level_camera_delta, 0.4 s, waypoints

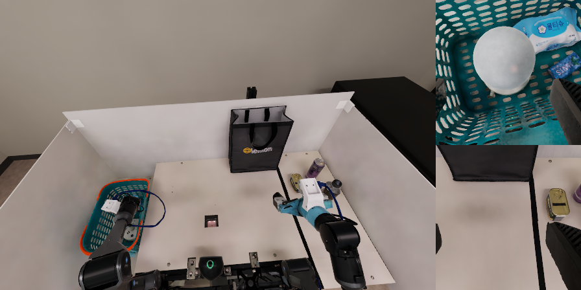R 255 615 300, -5 66 75, 100 -2 9, 92. L -478 847 307, -50 86 10, 20 1 98, 92. Camera 931, -3 74 67, 100 3 0

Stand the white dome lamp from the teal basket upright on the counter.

L456575509499500500500
